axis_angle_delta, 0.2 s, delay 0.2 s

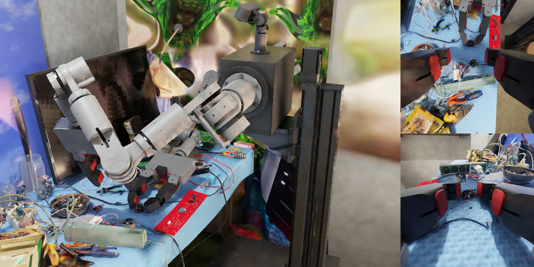R 360 246 23, 10 95 -28, 99 -11 0, 49. L 384 366 169, -5 -50 -87, -100 2 5, 106. Camera -420 1593 866, 35 -87 -34, -93 -37 0

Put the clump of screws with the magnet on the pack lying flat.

right position: -0.1 0.1 -0.3; rotation: 0.24 0.97 -0.01 0.2; gripper: 1.5
left position: 0.0 -0.4 0.1; rotation: -0.75 -0.14 -0.65 0.5
